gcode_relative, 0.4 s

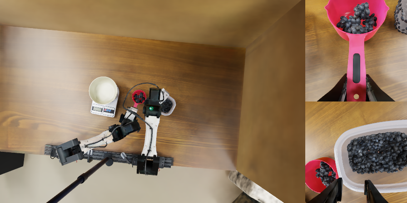R 361 -252 125, 26 -3 -97, -55 -83 -13, 25. L 286 -124 39, 64 -17 -75, -28 -96 -2, 20. Camera 271 -250 1342, 7 1 -100, 10 -99 0

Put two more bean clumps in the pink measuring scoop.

T1 G91 G1 X-3.1 Y-8.8 Z0.8 A0.5 B0.4 C-1.2 S26.5
T2 G91 G1 X0.0 Y0.0 Z0.0 A0.0 B0.0 C0.0 S0.0
